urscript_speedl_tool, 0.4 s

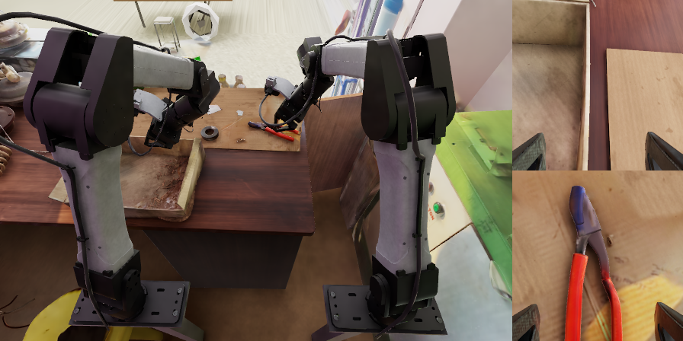R 72 489 572, -43 87 21, 43 -1 90, 74. L -275 455 487, -77 61 16, 7 -18 98, 65. Camera 543, -1 79 62, 100 1 0

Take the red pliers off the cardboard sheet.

speedl(in_tool([0.000, 0.001, 0.032, 0.01, 0.00, 0.00]), a=5) # right
rq_move(65) # right
speedl(in_tool([-0.024, -0.004, 0.016, 0.00, 0.00, 0.01]), a=5) # left
rq_move(83) # left
